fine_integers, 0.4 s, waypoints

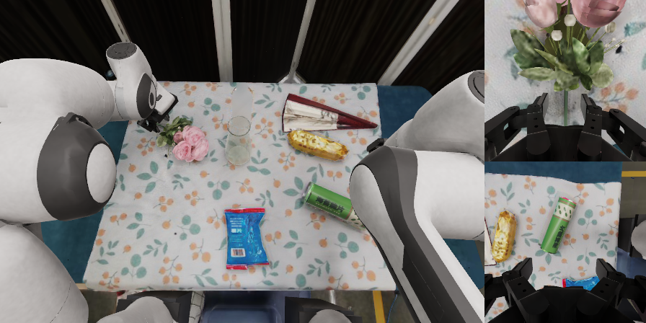R 334 -257 306, -1 -2 -100, -100 -1 1, 85. L 605 307 40, -1 -1 -100, -88 48 1, 45. Camera 156 2 854, 37 2 -93, 6 -100 1
33437,-25663,30569,22156,-21960,135,8499,60550,30678,4039,16005,-26845,-32,4478

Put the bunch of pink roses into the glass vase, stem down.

33435,-25662,30567,22156,-21959,134,8500,60378,30326,2419,16270,-26799,-63,4500
